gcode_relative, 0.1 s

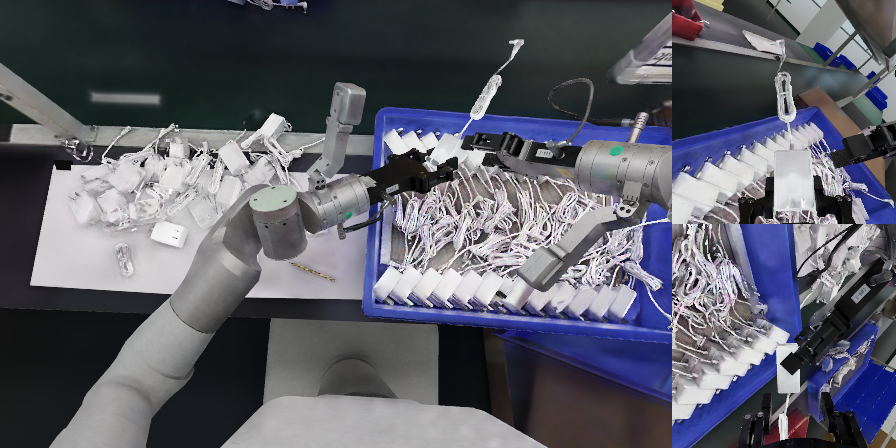R 395 -151 223, 39 59 -71, 14 72 68, 47. L 402 -101 172, 46 -86 -22, -60 -49 63, 36. Camera 159 37 767, 23 2 -97, 4 -100 -1

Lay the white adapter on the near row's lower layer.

T1 G91 G1 X3.0 Y2.4 Z-5.3 A0.0 B0.0 C0.0 S47.6
T2 G91 G1 X0.0 Y0.0 Z0.0 A0.0 B0.0 C0.0 S0.0
